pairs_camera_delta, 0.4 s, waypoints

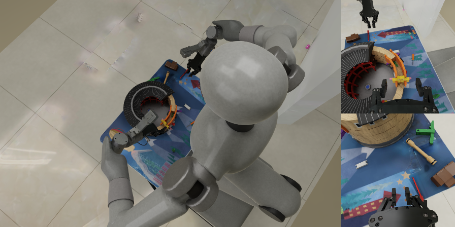R 102 -217 1488, -45 65 61, -52 -74 41, 19. L -54 47 1287, 61 -30 73, 65 71 -25, 61. Camera 1431, 0 -30 -95

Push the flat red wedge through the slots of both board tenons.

R: position x=+8 y=-59 z=+39 rotation rx=+16.9 ry=+0.8 rz=-17.9 grip=-1 | L: position x=-1 y=+0 z=-1 rotation rx=-0.2 ry=-0.4 rz=+0.1 grip=-1
